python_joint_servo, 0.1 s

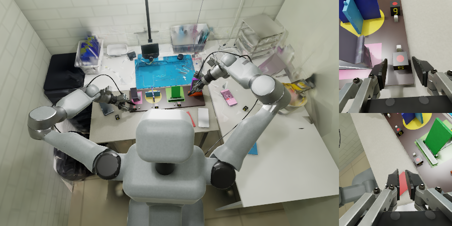R joints -114 -59 55 75 98 -22 -70, 505 -119 181, -17 60 -78, 87 -29 -41, 15. L joints 141 26 -80 -82 -60 -8 55, 484 238 28, 11 -70 -70, -99 -16 0, 43. Camera -187 -14 1140, 50 1 -87, 4 -100 1
right.servo_j([-1.991, -1.037, 0.965, 1.301, 1.704, -0.378, -1.219])
right.gripper.move(0.015)
left.servo_j([2.453, 0.450, -1.400, -1.439, -1.051, -0.133, 0.953])
left.gripper.move(0.043)

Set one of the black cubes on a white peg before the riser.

right.gripper.move(0.016)
left.servo_j([2.452, 0.448, -1.399, -1.443, -1.050, -0.132, 0.950])
left.gripper.move(0.000)
